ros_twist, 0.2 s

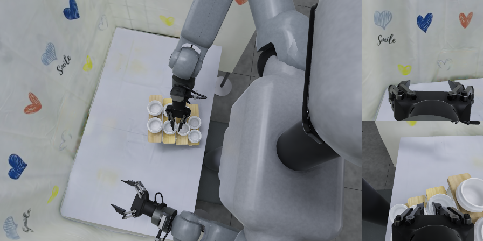R 245 -68 174, -1 56 -83, 100 1 0, 22. L 408 209 214, 94 -15 -30, -16 -99 -2, 89. Camera 198 60 1029, 4 -19 -98, -98 -19 0

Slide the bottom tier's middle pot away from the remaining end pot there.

right_twist: {linear: {x: -0.003, y: -0.006, z: -0.005}, angular: {x: -0.02, y: 0.03, z: -0.02}}
right_gripper: {position: 0.026}
left_twist: {linear: {x: 0.000, y: 0.000, z: 0.000}, angular: {x: 0.00, y: 0.00, z: 0.00}}
left_gripper: {position: 0.089}
